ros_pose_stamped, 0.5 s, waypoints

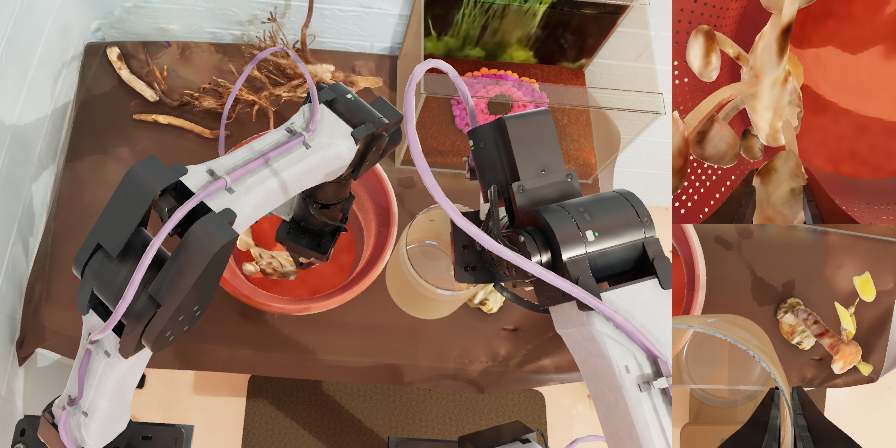R 223 -192 260, 34 -11 -94, 9 -99 15, 5. L 252 -1 89, -28 10 -96, 90 -32 -29, 18. Camera -3 2 870, 36 -5 -93, 5 -100 7
right_pose: {position: {x: 0.2233, y: -0.1923, z: 0.2596}, orientation: {x: 0.982, y: 0.057, z: 0.168, w: 0.064}}
right_gripper: {position: 0.0054}
left_pose: {position: {x: 0.2525, y: -0.0007, z: 0.0891}, orientation: {x: -0.810, y: -0.568, z: 0.084, w: 0.122}}
left_gripper: {position: 0.0184}

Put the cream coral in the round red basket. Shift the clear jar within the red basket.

right_pose: {position: {x: 0.2234, y: -0.1922, z: 0.2594}, orientation: {x: 0.982, y: 0.058, z: 0.168, w: 0.063}}
right_gripper: {position: 0.0000}
left_pose: {position: {x: 0.2517, y: 0.0012, z: 0.0662}, orientation: {x: -0.820, y: -0.557, z: 0.082, w: 0.106}}
left_gripper: {position: 0.0000}
